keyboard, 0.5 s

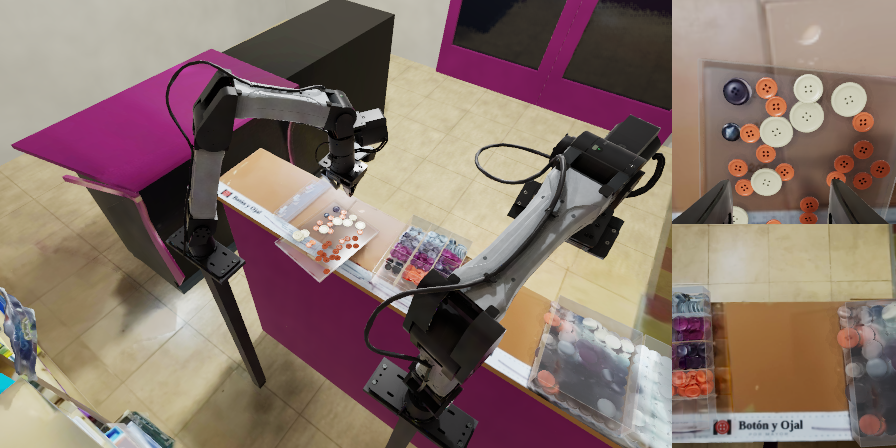R 368 504 420, 29 87 39, 80 0 -60, 98. L 23 704 717, 6 99 10, 78 2 -62, 39. Camera 827, 0 76 65, 100 0 0

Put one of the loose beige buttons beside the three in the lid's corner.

L> d23 f45 w3 k2 e2 j1 x1
